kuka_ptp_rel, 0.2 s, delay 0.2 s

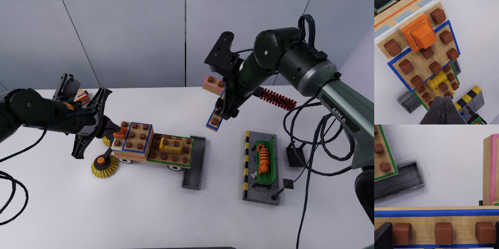R joints 21 100 -90 6 65 -44, 383 -139 243, 28 22 -94, 87 -46 15, 77. L joints -15 81 -59 -24 44 -60, 318 140 219, 36 -44 -82, 73 -42 54, 0. Camera 2 -33 704, 55 -1 -83, -2 -100 0

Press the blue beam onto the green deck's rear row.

R: PTP_REL {A1 2.03, A2 3.39, A3 -0.09, A4 0.40, A5 -0.10, A6 -2.26}
R: GRIP(36.6)
L: PTP_REL {A1 -0.79, A2 2.84, A3 -1.05, A4 -2.19, A5 -0.85, A6 -3.60}
L: GRIP(0.5)
